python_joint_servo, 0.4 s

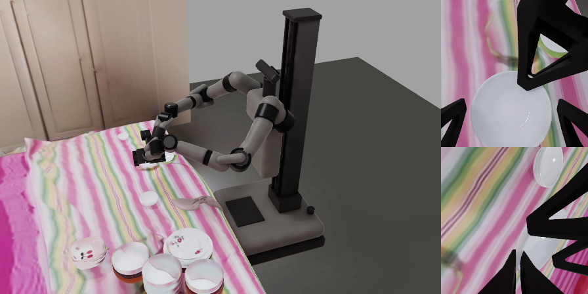R joints -33 44 -30 -117 -33 -9 -58, 575 -28 109, 44 53 -73, 46 56 69, 4. L joints -48 24 -30 -89 2 32 -82, 594 4 122, -4 -66 -75, -100 6 1, 88. Torso joints 240. Base. Camera 800 1586 1258, -27 -78 -56, -95 32 0
right.servo_j([-0.572, 0.767, -0.526, -2.050, -0.582, -0.152, -1.020])
right.gripper.move(0.004)
left.servo_j([-0.839, 0.426, -0.524, -1.553, 0.033, 0.560, -1.426])
left.gripper.move(0.088)
torso.move(0.240)
base.move(0.000, 0.000, 0.000)

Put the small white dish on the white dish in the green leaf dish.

right.servo_j([-0.531, 0.899, -0.483, -2.119, -0.517, -0.183, -0.986])
right.gripper.move(0.000)
left.servo_j([-0.839, 0.489, -0.478, -1.553, 0.045, 0.546, -1.447])
left.gripper.move(0.090)
